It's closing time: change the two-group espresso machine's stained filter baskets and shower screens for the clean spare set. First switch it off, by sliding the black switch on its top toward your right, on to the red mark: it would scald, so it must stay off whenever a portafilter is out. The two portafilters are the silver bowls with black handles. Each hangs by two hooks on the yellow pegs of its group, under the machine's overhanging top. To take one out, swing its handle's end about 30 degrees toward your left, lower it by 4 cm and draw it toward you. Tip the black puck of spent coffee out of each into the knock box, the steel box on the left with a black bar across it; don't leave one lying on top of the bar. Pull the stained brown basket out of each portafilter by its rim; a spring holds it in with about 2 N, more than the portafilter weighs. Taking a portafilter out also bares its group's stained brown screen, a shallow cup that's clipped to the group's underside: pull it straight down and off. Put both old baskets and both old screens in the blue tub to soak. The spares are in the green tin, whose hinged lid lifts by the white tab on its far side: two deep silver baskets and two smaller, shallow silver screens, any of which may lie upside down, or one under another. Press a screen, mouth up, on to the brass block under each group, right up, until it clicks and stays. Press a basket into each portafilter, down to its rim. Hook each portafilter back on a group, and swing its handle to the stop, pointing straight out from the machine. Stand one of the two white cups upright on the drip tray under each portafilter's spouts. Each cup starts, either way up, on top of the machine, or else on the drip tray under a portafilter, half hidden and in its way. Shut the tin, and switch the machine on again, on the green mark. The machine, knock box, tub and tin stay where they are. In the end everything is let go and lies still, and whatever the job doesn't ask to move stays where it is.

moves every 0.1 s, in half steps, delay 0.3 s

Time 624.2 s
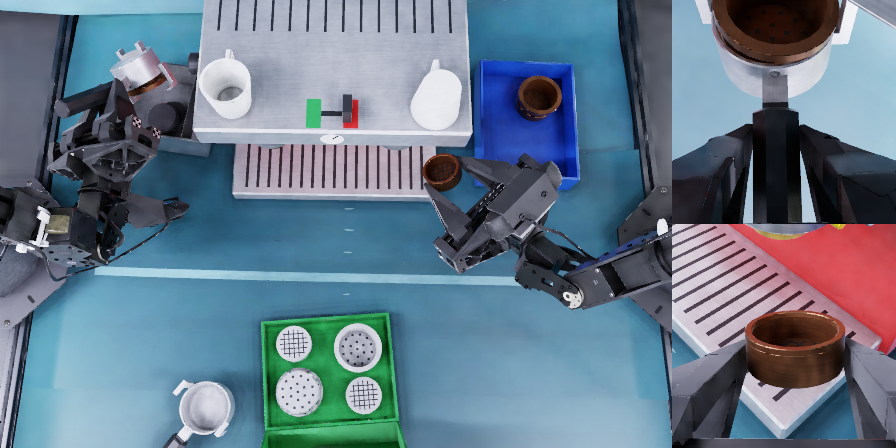C575 R532671320435540565567489574043 L428667345501506600413550498021

R557508561487460465490
R557510563487458465490
R554520571483458468490
R549522580480458470490
R543536582476458480490
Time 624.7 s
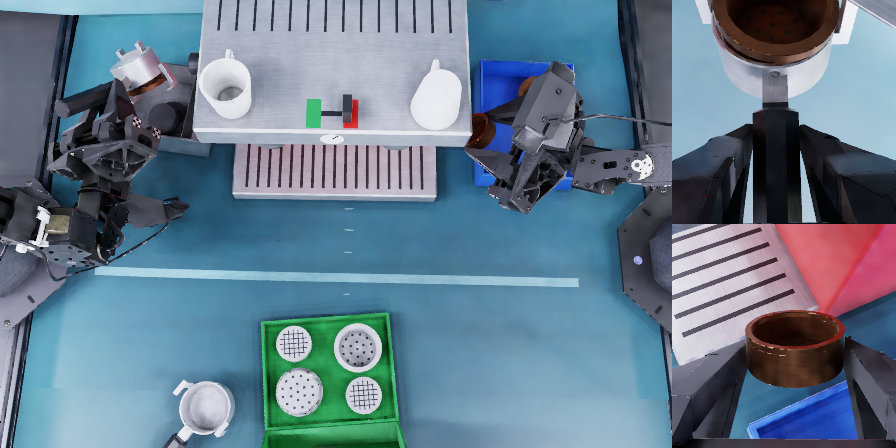C575 R545672333435566538539485591043 L428667345501506600413550498021

R537544579471458488490
R523552556474472496490
R511556533482484500490
R499560512492492501490
R498562504496496502490
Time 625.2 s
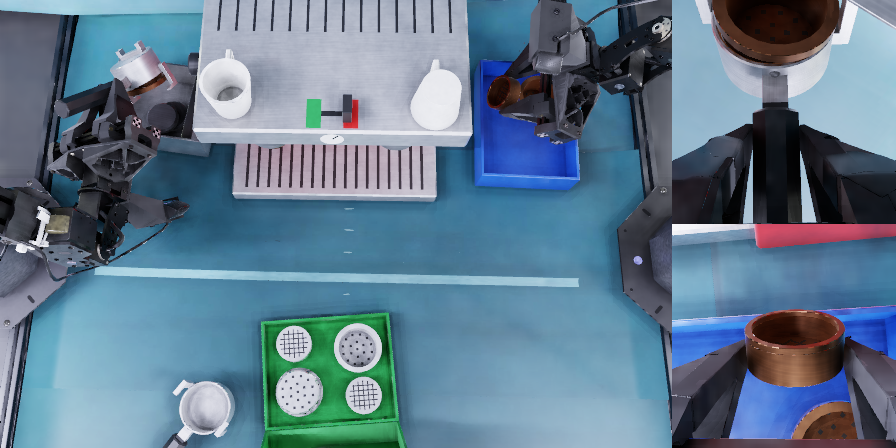C575 R555681350441580507508497600043 L428667345501506600414550498021

R496540502
R498522498496502502490
R500508496496502502490
R501506494
R503506492
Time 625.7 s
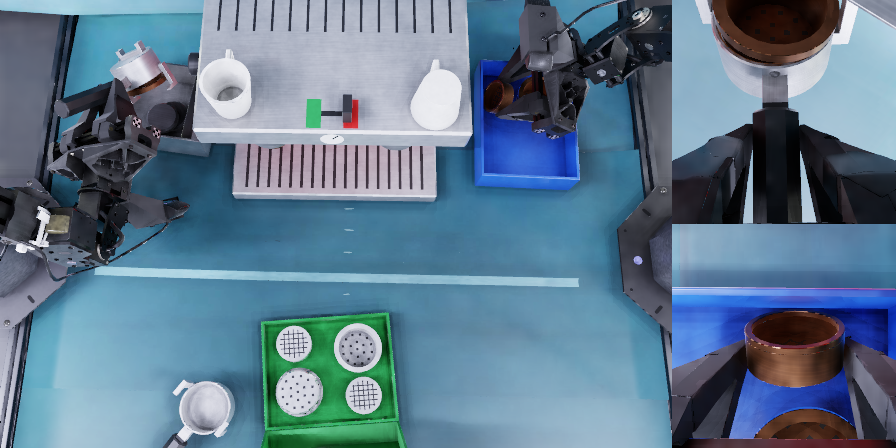C575 R555690352440580503504498600043 L428667345501506600414550498021

R501504494
R501504494
R500504496
hold
hold
